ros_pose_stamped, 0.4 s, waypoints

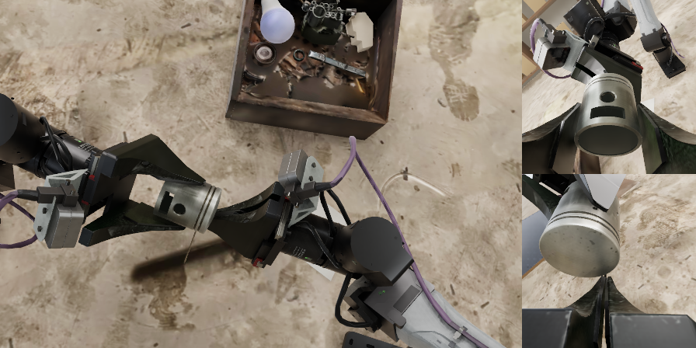R 105 -10 247, 2 100 -1, 90 -3 -43, 1. L 105 26 298, -15 -98 14, -81 4 -58, 57. Camera 11 3 866, 27 -9 -96, 30 -94 17
right_pose: {position: {x: 0.1053, y: -0.0102, z: 0.2475}, orientation: {x: -0.605, y: -0.373, z: -0.383, w: 0.590}}
right_gripper: {position: 0.0014}
left_pose: {position: {x: 0.1055, y: 0.0260, z: 0.2976}, orientation: {x: 0.251, y: -0.604, z: 0.646, w: 0.394}}
left_gripper: {position: 0.0569}

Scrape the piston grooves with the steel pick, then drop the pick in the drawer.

right_pose: {position: {x: 0.0889, y: -0.0112, z: 0.2575}, orientation: {x: -0.660, y: -0.259, z: -0.255, w: 0.658}}
right_gripper: {position: 0.0000}
left_pose: {position: {x: 0.1099, y: 0.0253, z: 0.2856}, orientation: {x: 0.141, y: -0.669, z: 0.675, w: 0.276}}
left_gripper: {position: 0.0155}
